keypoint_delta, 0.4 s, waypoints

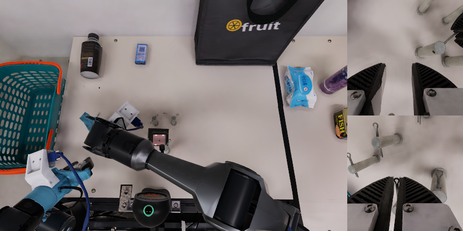R -203 620 124, -27 94 21, 74 34 -58, 7. L -280 630 39, 10 84 54, 93 -27 24, 32. Camera 691, -1 96 29, 100 1 0

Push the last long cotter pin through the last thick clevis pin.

R492501490503501497496498502 L500500500504499501496501499
